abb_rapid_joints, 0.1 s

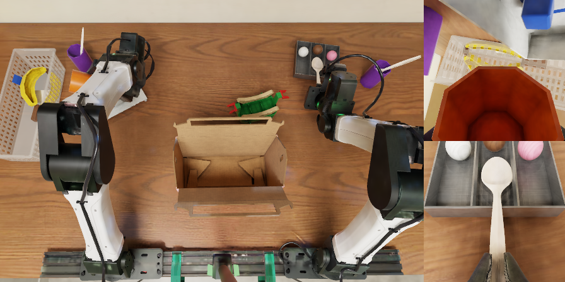R joints -3 113 54 20 4 3, 485 -298 43, 76 -13 -64, -16 -99 1, 10. L joints -5 126 92 -41 -57 94, 463 366 107, 20 83 -52, -97 10 -21, 57. Camera 61 33 788, 33 -1 -94, 0 -100 1
T_ROB_R: MoveAbsJ [-2.8,112.9,53.5,20.5,4.5,3.0], vmax, fine, tool0;
T_ROB_R: g_MoveTo 10.2;
T_ROB_L: MoveAbsJ [-4.6,125.7,92.4,-40.6,-57.2,94.1], vmax, fine, tool0;
T_ROB_L: g_MoveTo 57.1;

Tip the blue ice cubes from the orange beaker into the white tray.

T_ROB_R: g_MoveTo 0.0;
T_ROB_L: MoveAbsJ [-4.8,125.9,92.8,-41.4,-58.1,93.5], vmax, fine, tool0;
T_ROB_L: g_MoveTo 52.2;
